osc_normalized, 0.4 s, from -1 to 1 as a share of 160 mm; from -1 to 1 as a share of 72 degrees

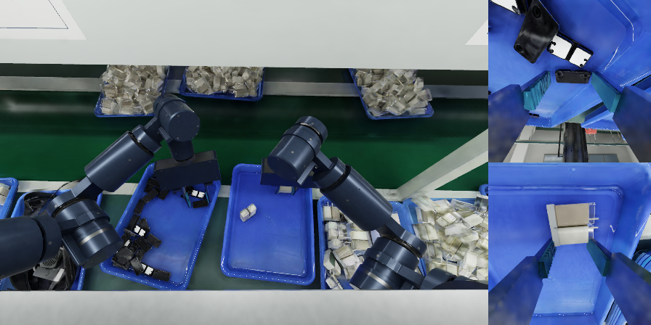R 415 -118 35, 1 0 -100, -7 -100 0, 43. L 389 143 26, -36 -8 -93, 21 -98 0, 54. Base. Head 0 62. Camera 154 2 695, 48 0 -88, 0 -100 -1

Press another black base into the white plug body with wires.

[-0.016, 0.000, 0.001, 0.002, 0.000, 0.000, -0.25, 0.000, 0.000, 0.000, 0.000, 0.000, 0.000, -0.14, 0.000, 0.000, 0.000, 0.000, 0.000]
